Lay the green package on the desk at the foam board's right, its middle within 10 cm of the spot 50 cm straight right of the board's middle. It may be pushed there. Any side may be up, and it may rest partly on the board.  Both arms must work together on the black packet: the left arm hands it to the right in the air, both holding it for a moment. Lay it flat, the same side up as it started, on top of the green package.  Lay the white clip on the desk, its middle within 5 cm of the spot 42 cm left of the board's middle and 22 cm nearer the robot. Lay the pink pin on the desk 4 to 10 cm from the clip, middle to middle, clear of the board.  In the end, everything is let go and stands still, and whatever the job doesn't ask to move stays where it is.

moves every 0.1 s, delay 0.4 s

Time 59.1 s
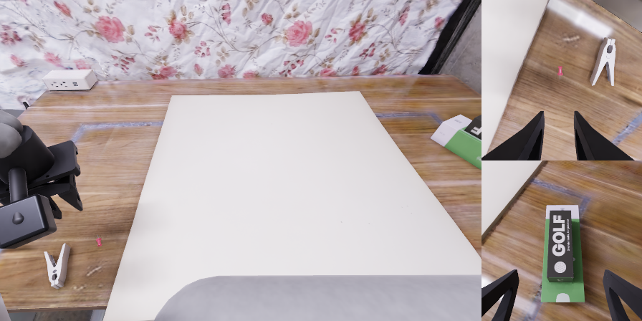C546 R658562338464562570589500546075e613504243 L435580298501600499414500449026e424501221

hold
hold
hold
hold
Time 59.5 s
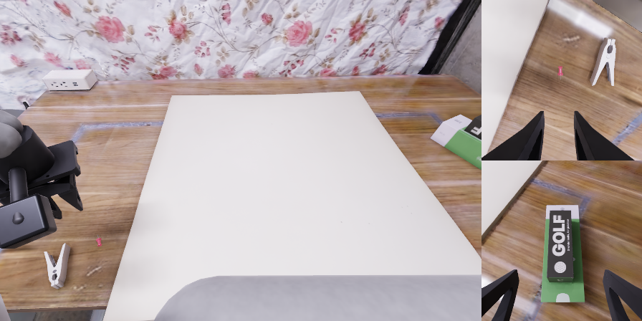C546 R658562338464562570589500546075e613504243 L435580298501600499414500449026e424501221

hold
hold
hold
hold
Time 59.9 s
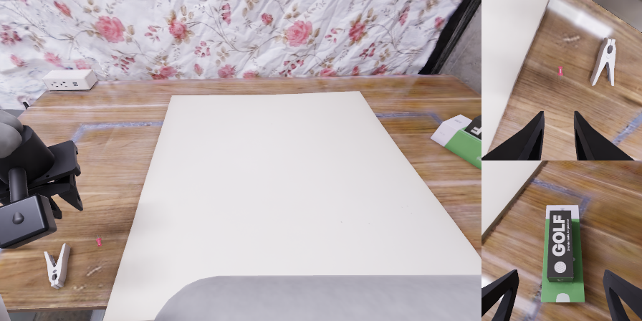C546 R658562338464562570589500546075e613504243 L435580298501600499414500449026e424501221

done
